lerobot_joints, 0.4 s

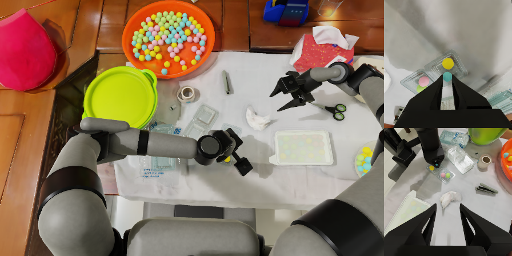R joints -65 47 -88 -52 37 -46 -75, 402 -236 146, -28 61 -74, 91 42 0, 49. L joints -43 18 -91 -110 -44 42 -74, 264 -74 33, -1 1 -100, -66 75 2, 19. Camera 86 -13 907, 28 5 -96, 4 -100 -4
{"right_j1.pos": -64.6, "right_j2.pos": 46.9, "right_j3.pos": -87.6, "right_j4.pos": -52.1, "right_j5.pos": 36.7, "right_j6.pos": -45.9, "right_j7.pos": -75.3, "right_grip.pos": 55, "left_j1.pos": -42.8, "left_j2.pos": 18.3, "left_j3.pos": -91.4, "left_j4.pos": -109.5, "left_j5.pos": -43.9, "left_j6.pos": 42.4, "left_j7.pos": -74.1, "left_grip.pos": 21}

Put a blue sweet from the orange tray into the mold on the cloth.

{"right_j1.pos": -64.6, "right_j2.pos": 46.9, "right_j3.pos": -87.6, "right_j4.pos": -52.1, "right_j5.pos": 36.7, "right_j6.pos": -45.9, "right_j7.pos": -75.3, "right_grip.pos": 56, "left_j1.pos": -42.8, "left_j2.pos": 18.2, "left_j3.pos": -91.4, "left_j4.pos": -109.5, "left_j5.pos": -43.9, "left_j6.pos": 42.4, "left_j7.pos": -74.1, "left_grip.pos": 36}
